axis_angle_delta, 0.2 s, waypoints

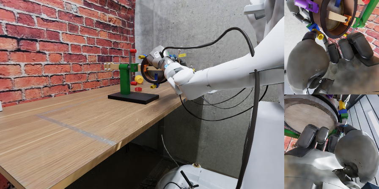R 377 -47 250, -4 97 22, -99 -1 -15, 0, tips -52 -162 220, -56 -165 222, -30 -140 134, -6 -137 139, 10 -146 127. L 366 56 245, 22 -93 -29, 91 8 41, 16, tips -56 157 216, -55 183 217, -28 153 120, -7 157 116, 12 161 110. Camera 28 820 242, 52 -83 -22, -85 -53 0

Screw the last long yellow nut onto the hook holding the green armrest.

right position: -0.1 0.2 0.0; rotation: -0.10 -0.35 0.93 0.3; thumb: -0.1 0.0 0.0; middle: 0.0 0.0 0.0
left position: 0.4 -0.5 -0.8; rotation: 0.09 -0.99 0.08 6.7; gripper: 0.0; thumb: 0.0 0.0 0.0; index: 0.0 0.0 0.0; middle: 0.0 0.0 0.0; ring: 0.0 0.0 0.0
